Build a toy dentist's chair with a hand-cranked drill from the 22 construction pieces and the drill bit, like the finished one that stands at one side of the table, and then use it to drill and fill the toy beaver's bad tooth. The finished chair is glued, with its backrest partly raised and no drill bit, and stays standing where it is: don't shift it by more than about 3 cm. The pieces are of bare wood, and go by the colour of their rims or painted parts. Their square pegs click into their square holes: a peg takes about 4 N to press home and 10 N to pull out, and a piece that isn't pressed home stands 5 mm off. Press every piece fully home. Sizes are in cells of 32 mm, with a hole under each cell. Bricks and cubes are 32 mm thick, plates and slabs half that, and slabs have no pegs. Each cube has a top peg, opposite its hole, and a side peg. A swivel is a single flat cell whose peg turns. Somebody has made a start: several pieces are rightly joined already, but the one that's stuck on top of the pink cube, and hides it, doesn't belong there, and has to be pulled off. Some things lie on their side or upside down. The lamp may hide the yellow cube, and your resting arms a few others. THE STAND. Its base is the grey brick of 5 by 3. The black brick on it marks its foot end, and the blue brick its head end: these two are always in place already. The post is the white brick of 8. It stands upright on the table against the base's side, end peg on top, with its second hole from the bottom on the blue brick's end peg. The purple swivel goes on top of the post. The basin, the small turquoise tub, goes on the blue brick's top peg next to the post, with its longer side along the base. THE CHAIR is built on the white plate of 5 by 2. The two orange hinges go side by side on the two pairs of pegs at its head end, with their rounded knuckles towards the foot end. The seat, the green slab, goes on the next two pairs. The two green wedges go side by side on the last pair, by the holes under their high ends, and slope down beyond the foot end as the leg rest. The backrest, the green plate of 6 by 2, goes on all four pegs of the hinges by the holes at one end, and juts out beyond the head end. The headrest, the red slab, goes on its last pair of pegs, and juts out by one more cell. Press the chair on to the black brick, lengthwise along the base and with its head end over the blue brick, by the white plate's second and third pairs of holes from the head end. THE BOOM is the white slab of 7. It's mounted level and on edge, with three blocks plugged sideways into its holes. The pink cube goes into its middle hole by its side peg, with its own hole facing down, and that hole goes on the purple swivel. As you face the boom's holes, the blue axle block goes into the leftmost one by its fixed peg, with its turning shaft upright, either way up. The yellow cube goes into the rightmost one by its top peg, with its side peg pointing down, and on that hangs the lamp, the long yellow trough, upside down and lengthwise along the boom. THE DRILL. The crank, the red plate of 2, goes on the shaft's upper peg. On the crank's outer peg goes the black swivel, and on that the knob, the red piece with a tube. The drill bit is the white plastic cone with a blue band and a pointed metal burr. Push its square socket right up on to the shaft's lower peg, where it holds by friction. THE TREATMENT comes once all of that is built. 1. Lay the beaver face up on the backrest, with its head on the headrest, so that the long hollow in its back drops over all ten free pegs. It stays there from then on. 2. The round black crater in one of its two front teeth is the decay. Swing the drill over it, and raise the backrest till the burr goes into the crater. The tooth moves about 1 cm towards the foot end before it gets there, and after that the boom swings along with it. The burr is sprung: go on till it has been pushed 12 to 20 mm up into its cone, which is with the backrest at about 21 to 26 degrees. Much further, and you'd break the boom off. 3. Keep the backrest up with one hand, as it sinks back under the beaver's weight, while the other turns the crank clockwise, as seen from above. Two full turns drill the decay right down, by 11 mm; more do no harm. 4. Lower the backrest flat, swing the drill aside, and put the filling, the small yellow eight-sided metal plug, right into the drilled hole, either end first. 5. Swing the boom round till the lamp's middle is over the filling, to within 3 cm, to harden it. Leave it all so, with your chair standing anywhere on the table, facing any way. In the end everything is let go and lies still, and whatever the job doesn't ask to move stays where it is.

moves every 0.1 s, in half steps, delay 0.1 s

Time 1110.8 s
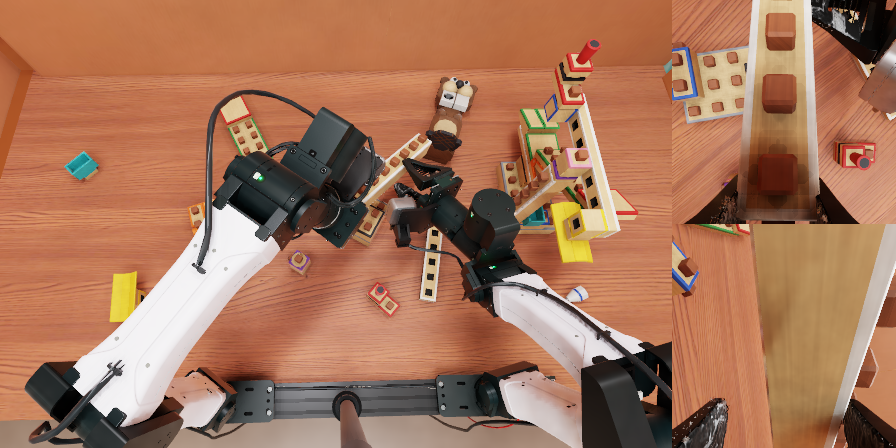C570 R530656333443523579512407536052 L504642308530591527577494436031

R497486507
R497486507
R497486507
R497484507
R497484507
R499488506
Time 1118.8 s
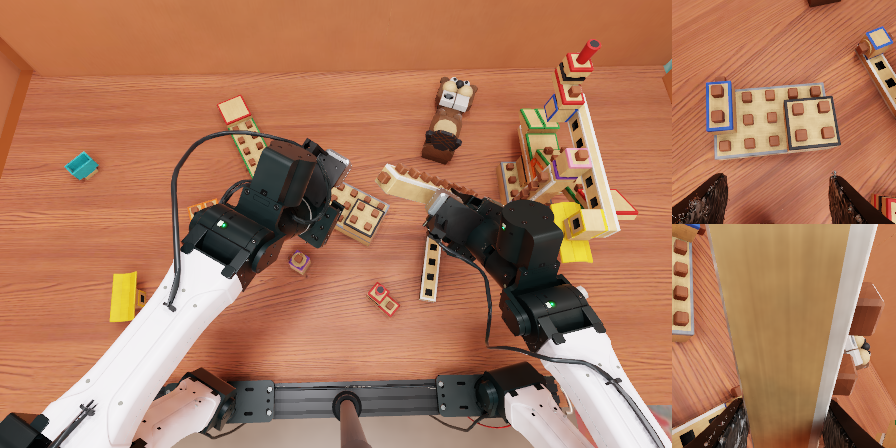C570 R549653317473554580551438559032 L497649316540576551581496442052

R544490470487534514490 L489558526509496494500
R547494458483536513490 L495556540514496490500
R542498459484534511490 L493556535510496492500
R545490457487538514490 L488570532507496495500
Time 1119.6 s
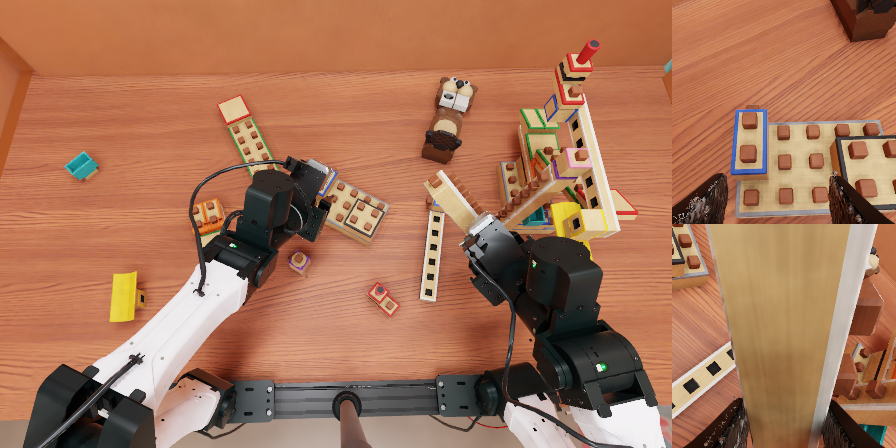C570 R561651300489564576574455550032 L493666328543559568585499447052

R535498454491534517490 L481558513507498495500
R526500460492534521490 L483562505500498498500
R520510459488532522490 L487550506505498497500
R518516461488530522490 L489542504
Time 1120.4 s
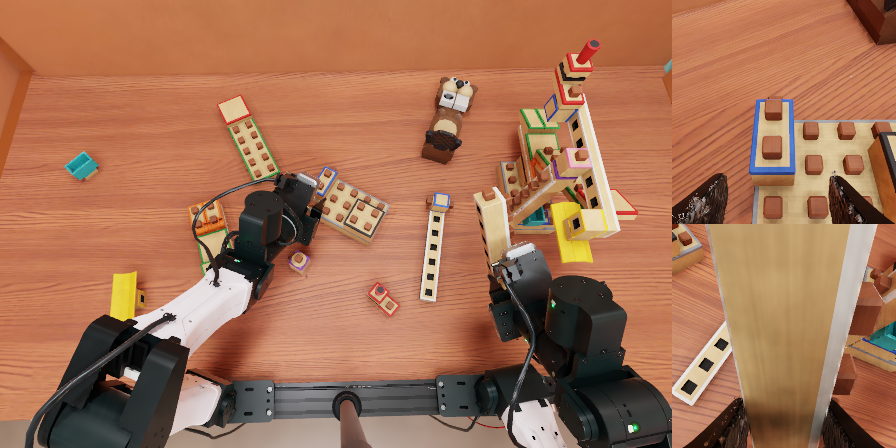C570 R566652285495570571592476530032 L490676331543550576587501450052

R492518488490514521490 L499522506
R490522486488512520490 L501516506
R491526484488512522490 L501516506
R489526484488512522490 L500516508
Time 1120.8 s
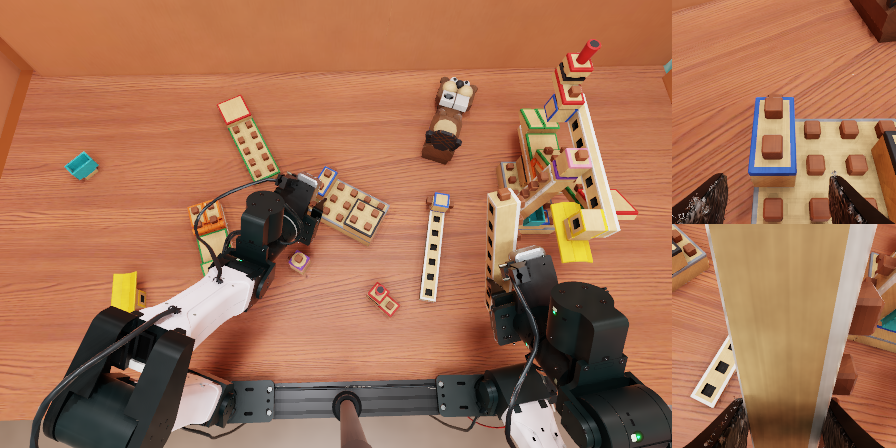C570 R565653284492570571596486524032 L490677332543550575587501450052

R488528486486510520490 L501514506
R490534488485510517490 L501512506
R494532491488508512490 L501510506
R495532493486506508490 L501510506
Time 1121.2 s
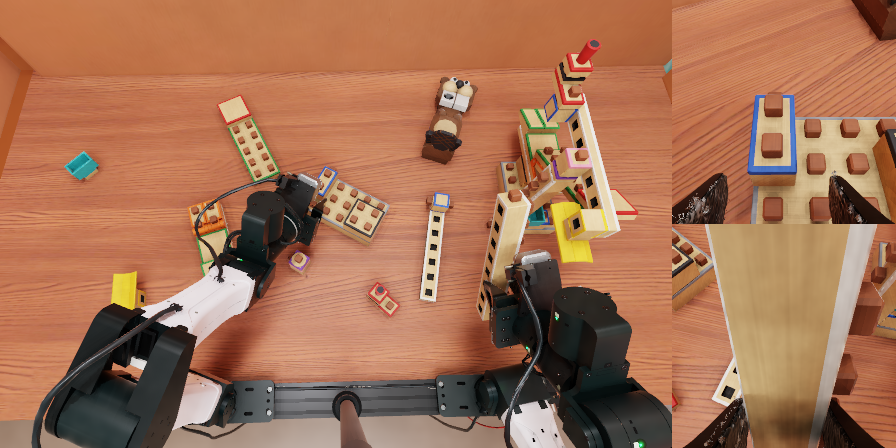C570 R564652282489570571598496519032 L490678332543551575587501450052

R497532493487502504490 L501510506
R497532493487500502490 L501508506
R497532493488500500490 L501502506
R497532493488500500490 L501496506
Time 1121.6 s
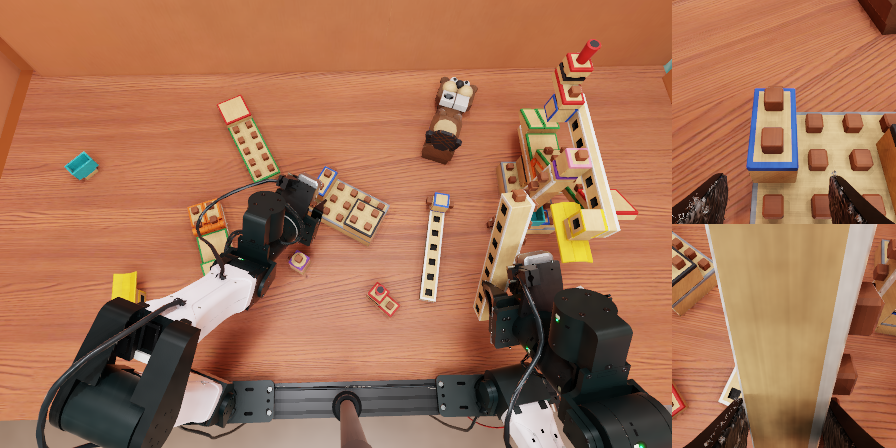C570 R564652282488569571598498518032 L490680332542552574587500450052

R499532494488500500490 L501494504
R501532494488500498490 L501494504
R501532494488500498490 L501494504
R501532494488500498490 L501494504
R501532494488500498490 L501494506
R501532494488500498490 L501494506
R501532494488500498490 L503494505
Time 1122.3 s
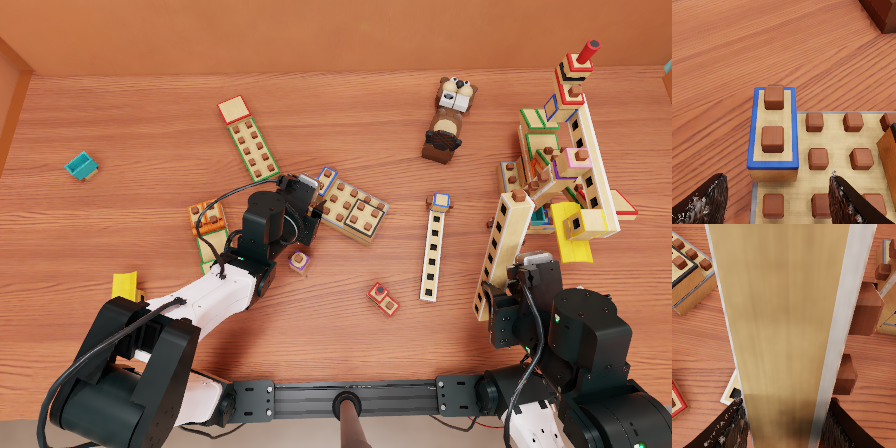C570 R563653282488570571598499518032 L490680332543552574587500450052

R501526496490500498490 L503496505
R500516498492500499490 L503496505
R500510500 L503496505
R500508500 L501496504
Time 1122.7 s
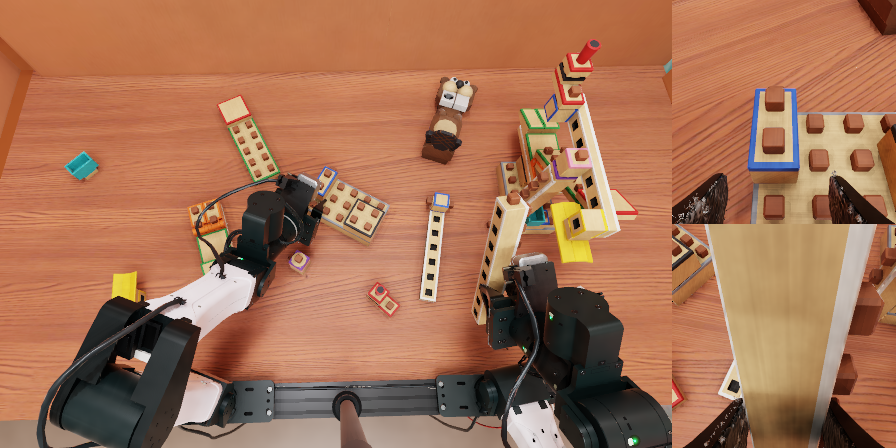C570 R564655281488572568598499518032 L490680332543551574587500450052

R500508500 L501496504
R500508500 L503496505
R500508500 L503496505
R500508500 L501496504
R500508500 L503496505
R500506500 L503496505
R500504500 L503496505
L501496504
L501496504
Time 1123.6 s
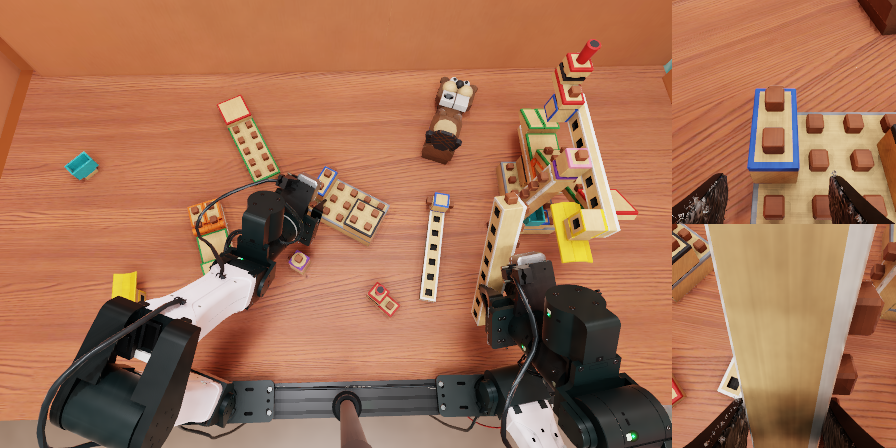C570 R564656281488573567598499518032 L490680332543551574587500450052

L503496505
L512500525502500498500
L521502543503500496500
L519500540
L521496539
L522498535
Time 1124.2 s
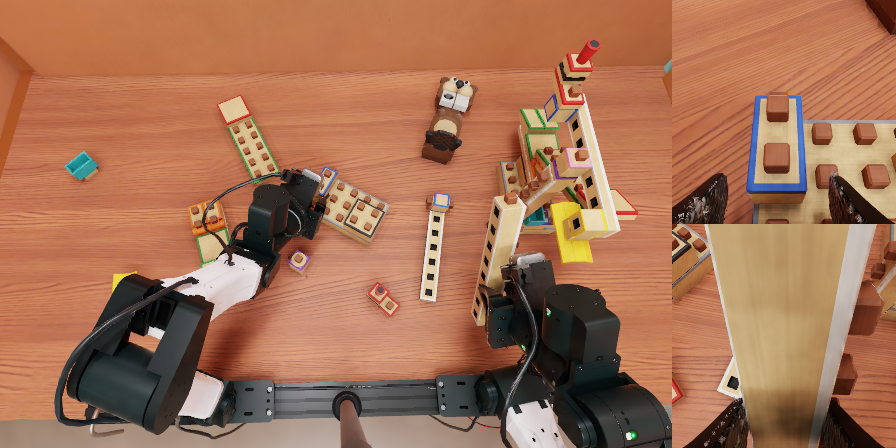C570 R564656281488573567598499518032 L491682336543552574587500450052

L521498530
L518502526
L516500525
L516500523
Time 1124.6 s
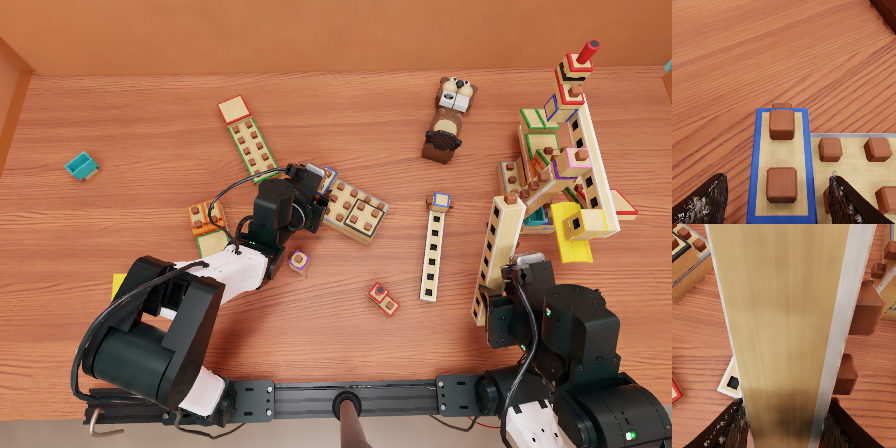C570 R564656281488573567598499518032 L492685340543551574587500450052

L516500521
L515498517
L515498517
L513500517500498498500
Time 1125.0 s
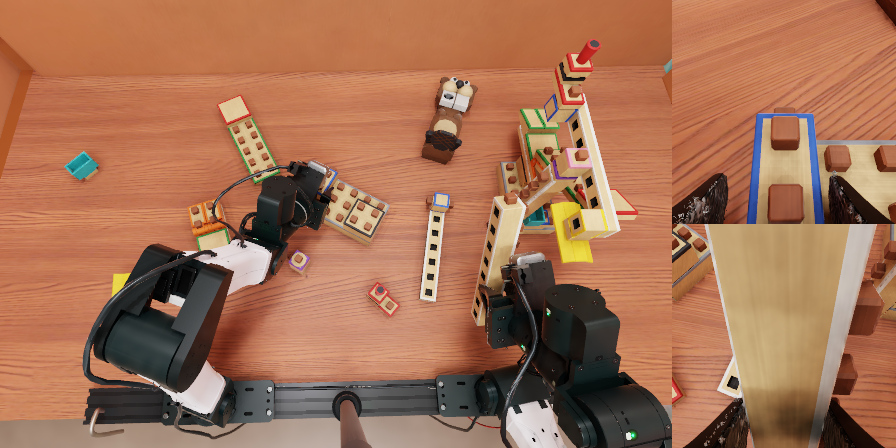C570 R564656281488573567598499518032 L493687342543551574587500450052

L514502515
L512496512
L510494510
L510492510
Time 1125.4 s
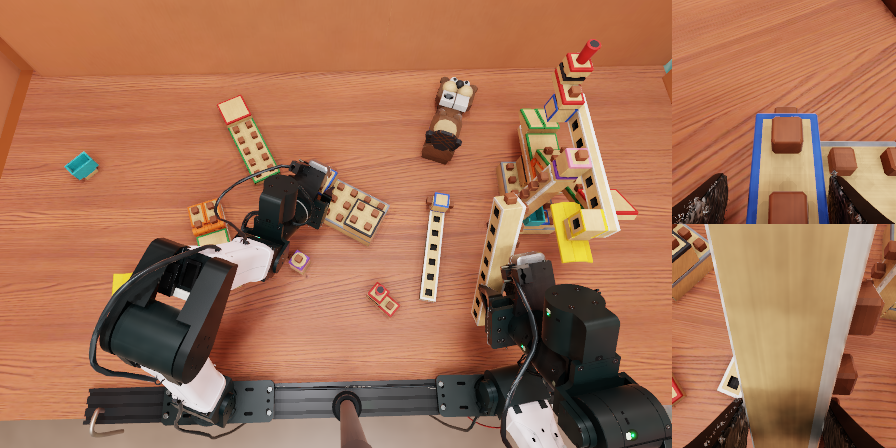C570 R564656281488573567598499518032 L493688343543552574587500450052

L511492508
L511492508
L511492508
L511492508
L511492508
L509492508
L505494505
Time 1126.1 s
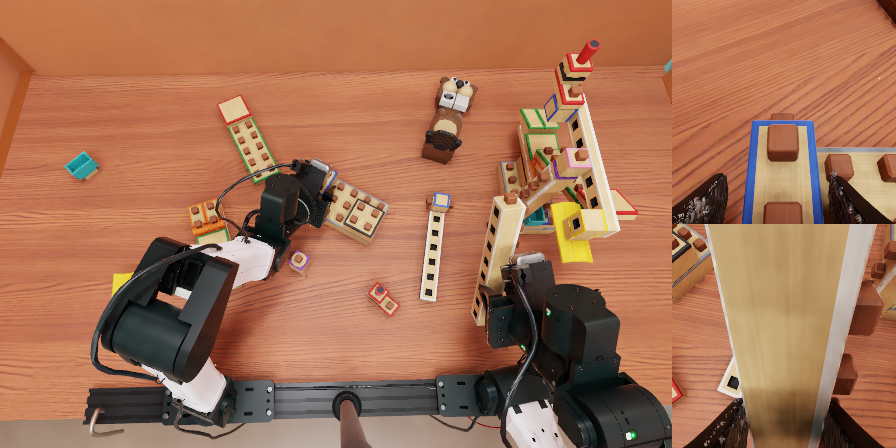C570 R564656281488573567598499518032 L495687344543551574587499450052

hold
hold
hold
L500500502500500500460
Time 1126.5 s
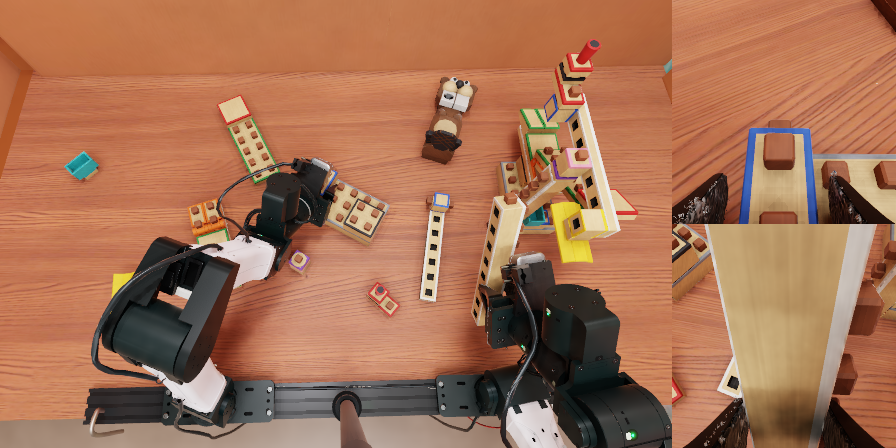C570 R564656281488573567598499518032 L495687344543551575587499450052

L500500500500500500460
L500500500500500500470
L500500500500500500470
L500502500500500500470
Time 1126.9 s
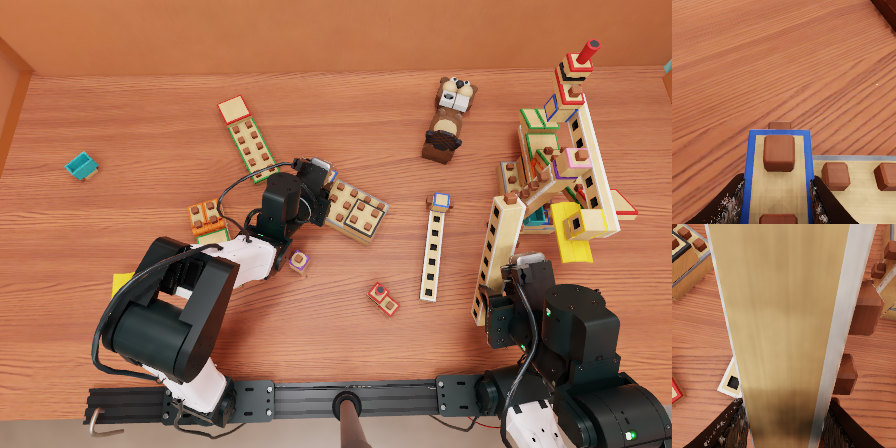C570 R564656281488573567598499518032 L495687344543551575587499450031

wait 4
L497512495496500501490
L496522489493500503490
L494530487491500504490
L493536482489500504490
L492540480487500506490
L492542480487500506490
L492546478487500506490
L490552476485500505490
L489558471482500507490
L487562469480500507490
L489560470480500507490
L489560470480500507490
L489560471482500507490
L489560471482500507490
L487560469480500507490
L489560470480500507490
L489560470480500507490
L489560470480500507490
R492486513506498503490 L487560469480500507490
R485472528511494506490 L487560469480500507490
R468462549515488509490 L489560470480500507490
R456458561514482511490 L489560470480500507490
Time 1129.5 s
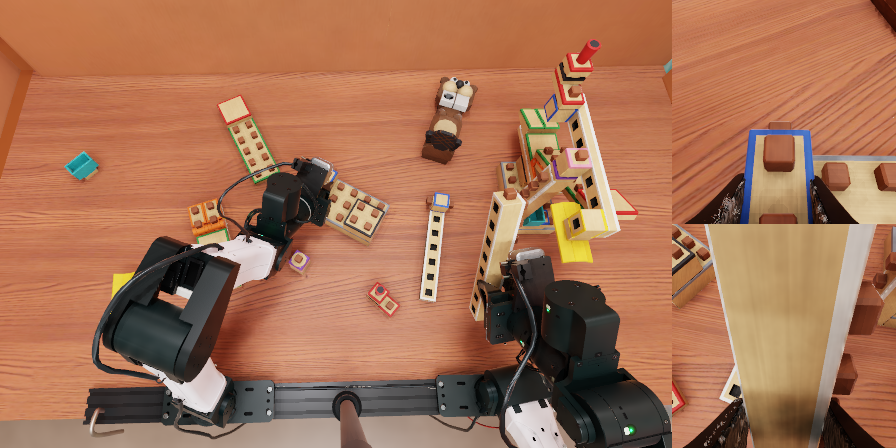C570 R562655284487571569598500519032 L495687344543550575587499451031

R459462555510482510490 L487560469480500507490
R453458554512480510490 L489560470480500507490
R448448561516476511490 L487560469480500507490
R445442565518476512490 L487560471480500507490
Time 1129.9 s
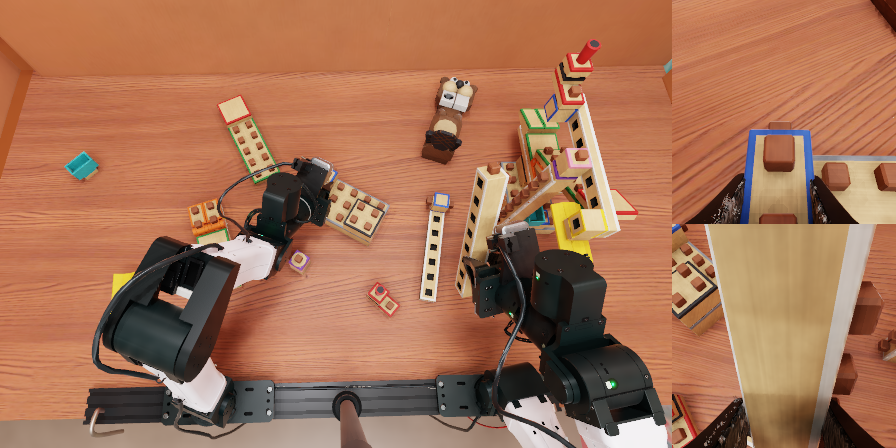C570 R557653294478569569596504526032 L495687344543550575587499451031

R441446566518474512490 L487560469480500507490
R439448566520472512490 L487560469480500507490
R439448564520472512490 L487560471482500507490
R437450564520472512490 L487560471480500507490
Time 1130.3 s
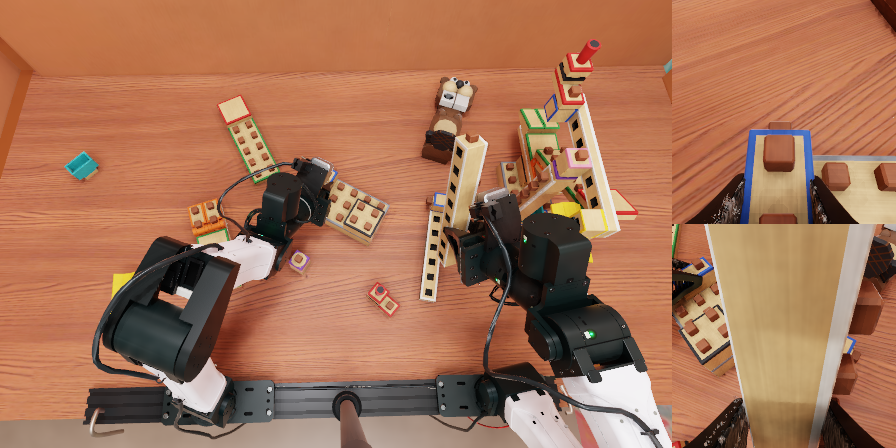C570 R549650306468563570593507537032 L495687344543550575587499451031

R435450565520470514490 L487560469480500507490
R435452563520470514490 L487560471482500507490
R433454563522468512490 L487560471480498507490
R431456564524468513490 L487560471480498507490
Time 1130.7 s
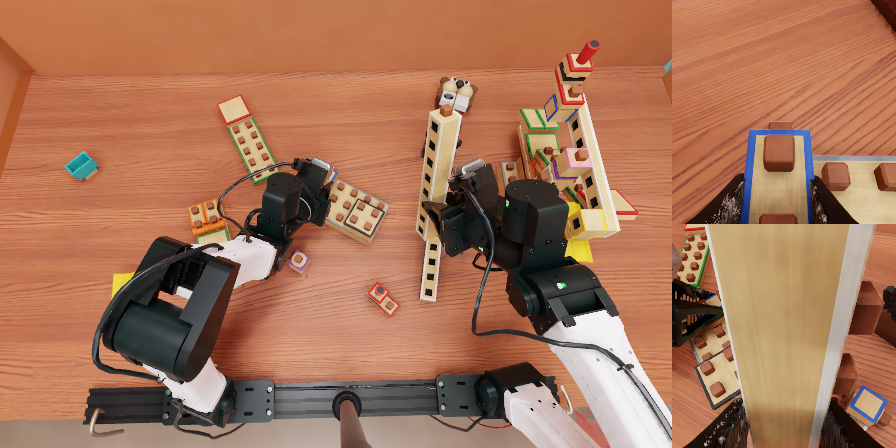C570 R541650318456558569587509548032 L495687344543550575587499451031

R432460560522468512490 L487560469480500507490
R430466558522466512490 L489560470480500507490
R428468560526464513490 L489560470480500507490
R428470556524466513490 L487560469480500507490
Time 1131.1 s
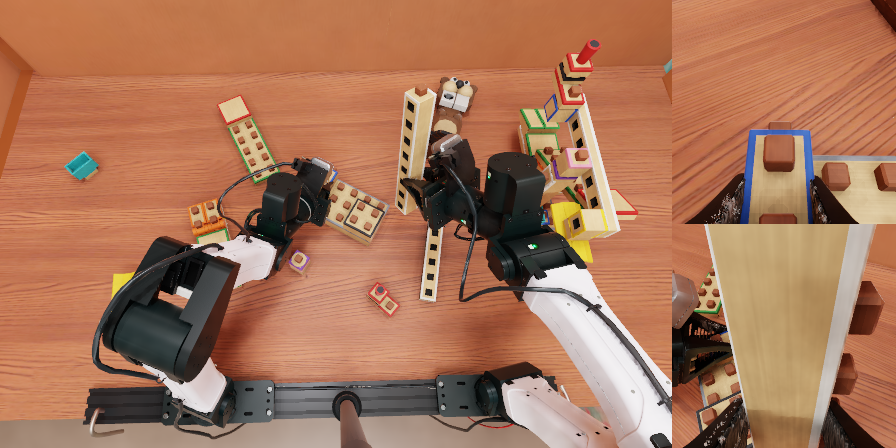C570 R533650329444549567579509560032 L495687344543550575587499451031

R429480554524466513490 L487560469480500507490
R428484556524464511490 L489560470480500507490
R435486551522468510490 L487560469480500507490
R440492550521470508490 L487560469480500507490
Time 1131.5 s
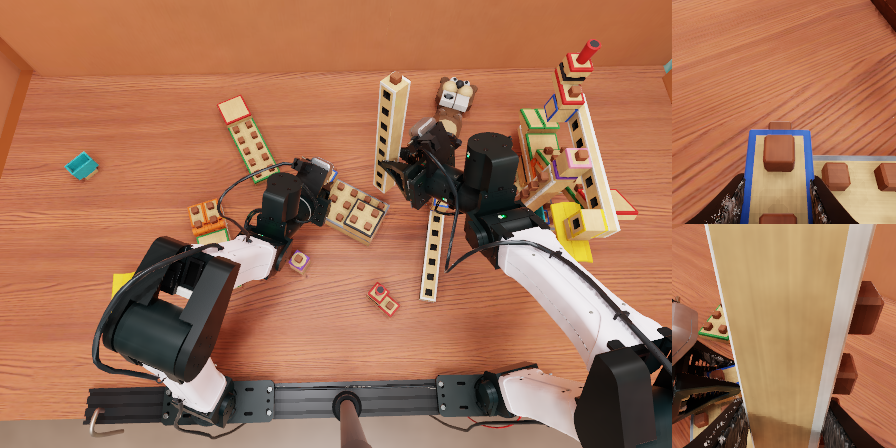C570 R524654340432540562570507572032 L495687344543550575587499451031

R441496554521472508490 L487560469480500507490
R443498554521474508490 L487560469480500507490
R445508553519476508490 L487560471480500507490
R447514553517478507490 L487560471480500507490
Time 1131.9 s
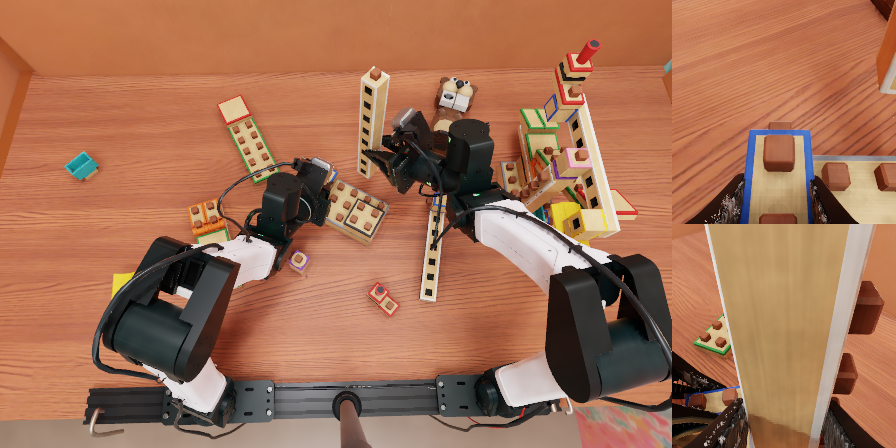C570 R517660349425534557561504579032 L495687344543550575587499451031

R452512548515480507490 L487560471480500507490
R456520541513482507490 L487560471482498507490
R461520533513482505490 L487560471480498507490
R462518529511484504490 L487560469480500507490
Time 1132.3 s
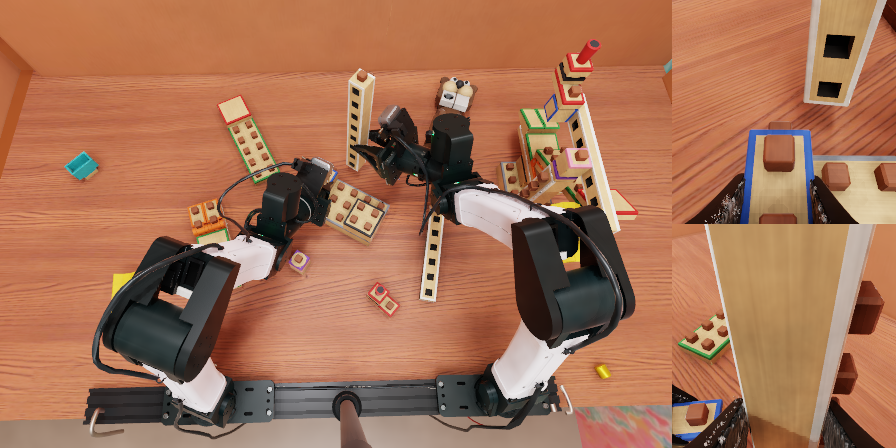C570 R513668357420530552556502583032 L495687344543550575587499451031

R470504519511486504490 L487560469480500507490
R471494515511488504490 L487560469480500507490
R471490513511488504490 L487560469480500507490
R471492513511490504490 L487560469480500507490
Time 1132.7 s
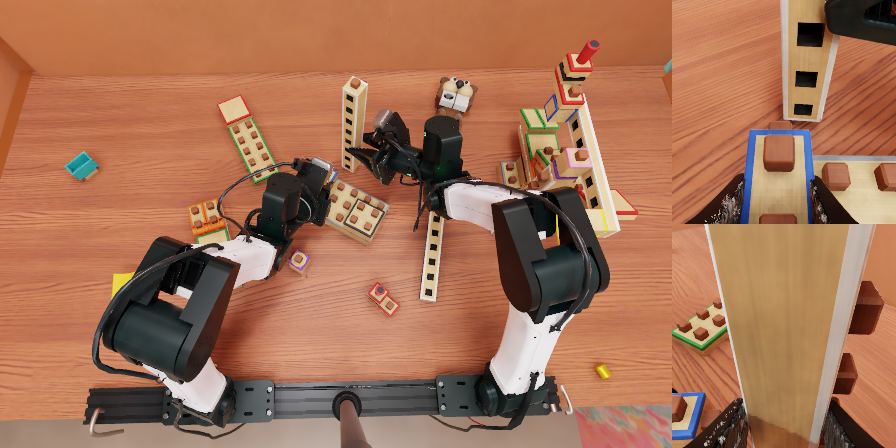C570 R511675359418529549552502585032 L495687344543550575587499451031

R474496509509490504490 L487560471480500507490
R476490508509492504490 L487560471480500507490
R475486503507492503490 L487560471480500507490
R474488497507494503490 L487560471480498507490
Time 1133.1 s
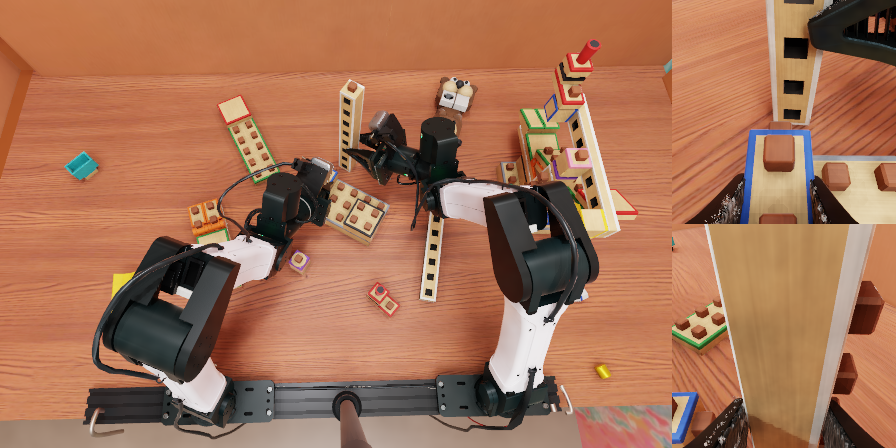C570 R509677360417528548550500586032 L495687344543550575587499451031

R471488493507494503490 L487560471480498507490
R473490491506494503490 L487560471480500507490
R480494488 L487560469480500507490
R485496491 L487560469480500507490
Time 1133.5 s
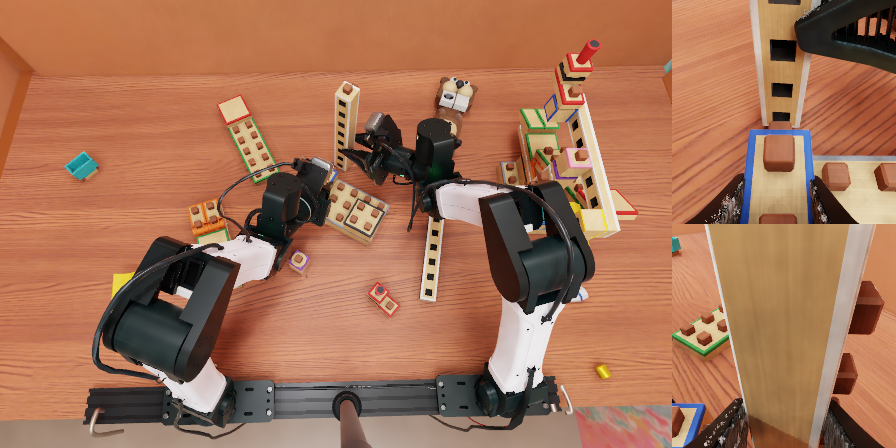C570 R507676360416526548549498587032 L495687344543550575587499451031

R487496493 L487560469480500507490
R487494493 L487560469480500507490
R489494496 L487560471480500507490
R489494496 L487560471480500507490
R489494496 L487560471480500507490
R489494496 L487560471480498507490
R489494496 L487560471480498507490
R491494496 L487560471480498507490
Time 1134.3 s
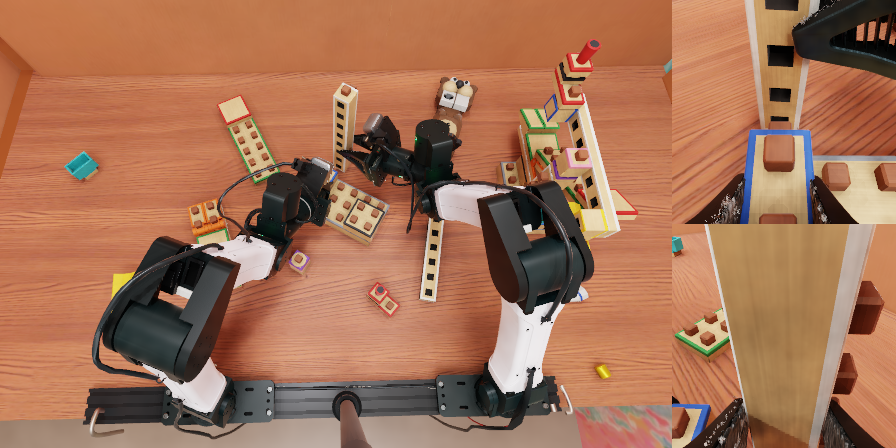C570 R506676359415526547548498588032 L495687344543550575587499451031

R496496499 L487560469480500507490
L487560469480500507490
L489560470480500507490
L487560469480500507490
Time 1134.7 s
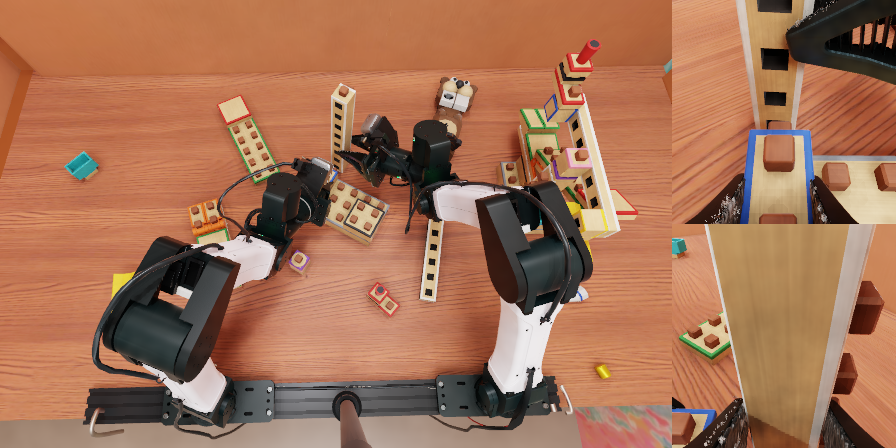C570 R505676359415525546548498588032 L495687344543550575587499451031

R501502496498498500490 L487560469480500507490
R501508492498496500490 L487560469480500507490
R502508490498494502490 L487560469480500507490
R499510486498494502490 L487560469480500507490
R497510483 L487560469480500507490
R498510487 L487560469480500507490
R498508491 L487560471480500507490
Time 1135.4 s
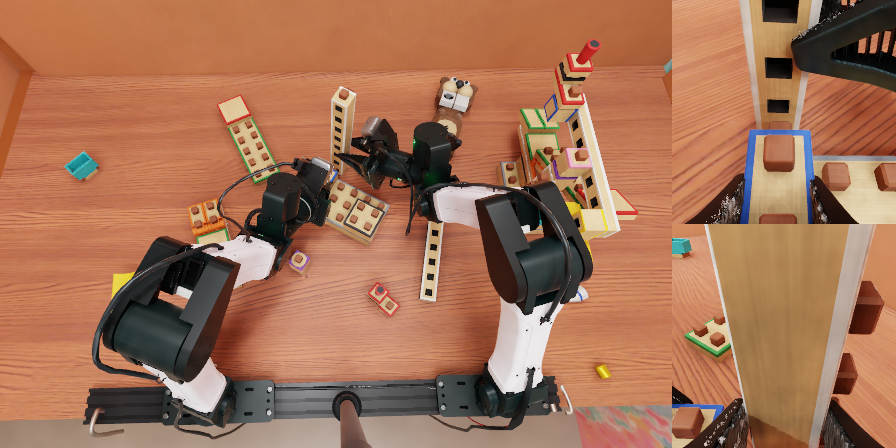C570 R505677357414525545546498589032 L495687344543550575587499451031

R497504493 L487560471480500507490
R497504493 L487560471480498507490
R497504493 L487560471480498507490
R497504493 L487560471480500507490
R497504493 L489560470480500507490
R497502493 L487560469480500507490
R499502496 L487560469480500507490
